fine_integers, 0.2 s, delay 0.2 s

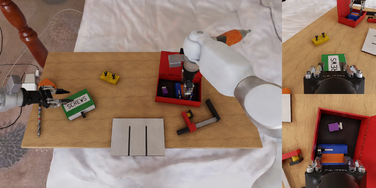R 649 -169 165, 0 -2 -100, 100 9 0, 60. L 558 323 223, 42 -64 -64, -84 -54 0, 45. Camera 147 -7 987, 50 3 -87, 6 -100 -1
64873,-16945,16478,21141,23053,-186,5988,55826,32298,22304,22253,-12086,10383,4496

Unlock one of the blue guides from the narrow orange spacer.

64832,-16893,20045,21142,23054,-202,4788,54518,28715,24492,22175,-10497,10432,5160
